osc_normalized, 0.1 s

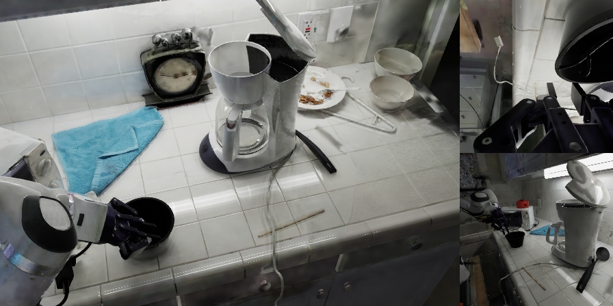R 331 -3 120, 8 -69 -72, 99 10 1, 26. Camera -209 3 908, 65 -21 -73, -31 -95 0

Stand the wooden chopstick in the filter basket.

[0.007, -0.085, 0.032, 0.047, 0.005, 0.002, 0.41]
